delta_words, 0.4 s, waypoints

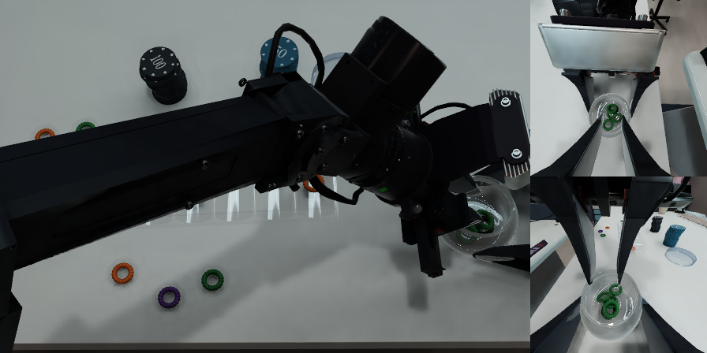R 159 660 286, -94 35 1, 1 0 100, 74. L 138 618 280, 68 74 0, 2 -2 -100, 27. Camera 685, -6 89 45, 100 7 0

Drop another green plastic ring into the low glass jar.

R close 41 L left 88 near 15 tipnear 1 ccw 4 tipleft 13 close 2
